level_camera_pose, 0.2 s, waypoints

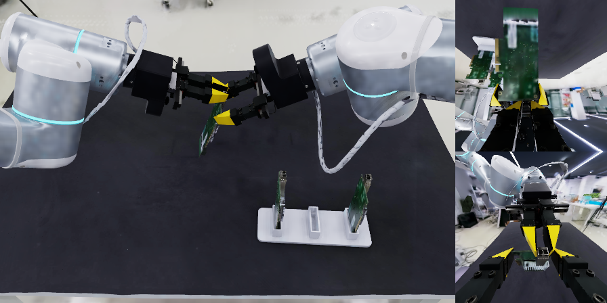R -26 491 563, -92 40 -4, -3 1 100, 63. L -27 463 576, 93 36 4, -4 -1 100, 12. Camera 696, -2 74 67, 100 3 0
R493623391408540496497501600063 L493616394593536504496499600012

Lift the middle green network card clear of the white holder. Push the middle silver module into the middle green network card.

R493622391408539497497501600047 L493616394593537504496499600000
